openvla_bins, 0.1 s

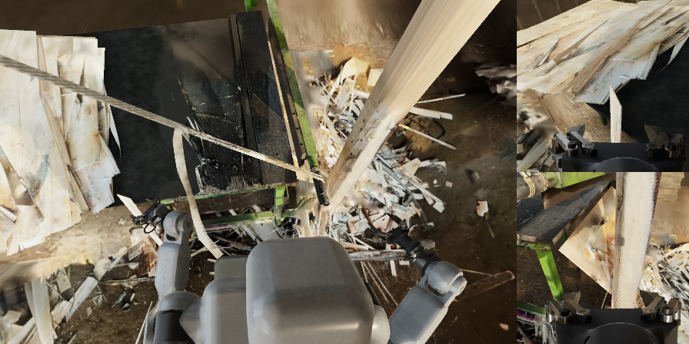R 469 183 1113, -33 -45 83, 91 -38 15, 89. L -497 146 1183, -78 -14 61, 52 -68 51, 89. Camera 2064, -1 -41 -91

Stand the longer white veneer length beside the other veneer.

128 128 128 128 128 128 255 129 129 127 128 128 128 254
